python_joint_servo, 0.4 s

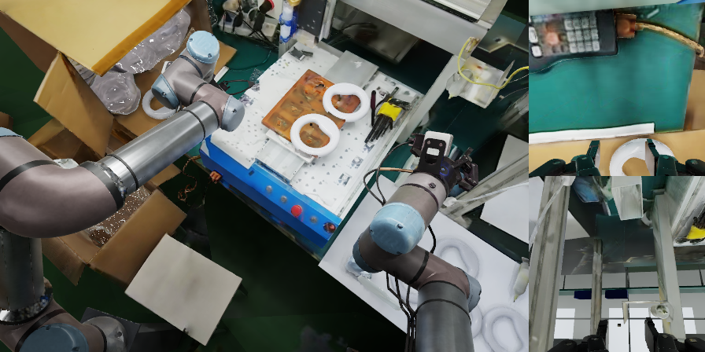R joints 74 -84 122 -200 -101 3, 631 -403 379, 85 -45 -29, 46 89 -1, 40. L joints 72 -54 76 -114 -69 -81, 760 306 134, 16 34 -93, -90 43 1, 49. Camera 186 -100 994, 39 11 -91, 28 -96 0
right.servo_j([1.286, -1.470, 2.125, -3.489, -1.764, 0.058])
right.gripper.move(0.040)
left.servo_j([1.259, -0.946, 1.327, -1.995, -1.196, -1.420])
left.gripper.move(0.049)

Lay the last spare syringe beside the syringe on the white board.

right.servo_j([1.385, -1.154, 1.787, -3.502, -1.857, 0.091])
